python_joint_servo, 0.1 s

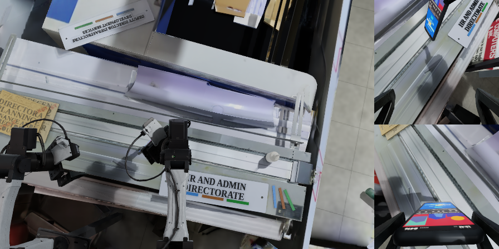R joints 11 117 108 -60 -37 -36, 438 -41 191, 17 64 -75, 83 -50 -24, 80. L joints 8 92 90 -79 39 56, 323 170 245, 22 -60 -77, -80 -56 22, 98. Camera 328 -194 1223, 19 4 -98, 20 -98 0
right.servo_j([0.196, 2.046, 1.884, -1.047, -0.637, -0.620])
right.gripper.move(0.080)
left.servo_j([0.142, 1.610, 1.578, -1.373, 0.678, 0.969])
left.gripper.move(0.098)

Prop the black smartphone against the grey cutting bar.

right.servo_j([0.198, 1.974, 1.800, -1.073, -0.889, -0.839])
right.gripper.move(0.061)
left.servo_j([0.094, 1.735, 1.666, -1.423, 0.808, 1.216])
